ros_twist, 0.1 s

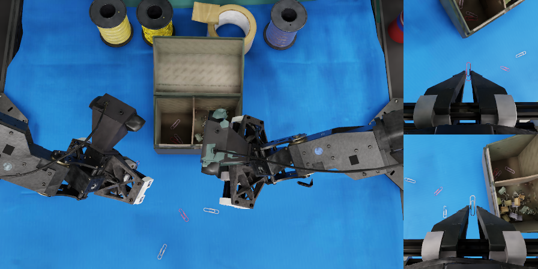R -65 -28 126, 5 54 -84, 99 -15 -4, 7. L -70 130 114, 17 -33 -93, -51 -84 21, 6. Camera -159 11 781, 23 -2 -97, 1 -100 2

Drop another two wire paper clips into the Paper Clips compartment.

right_twist: {linear: {x: 0.070, y: 0.078, z: 0.016}, angular: {x: 0.09, y: 0.02, z: -0.05}}
right_gripper: {position: 0.000}
left_twist: {linear: {x: 0.113, y: -0.049, z: 0.033}, angular: {x: -0.17, y: 0.01, z: -0.14}}
left_gripper: {position: 0.000}
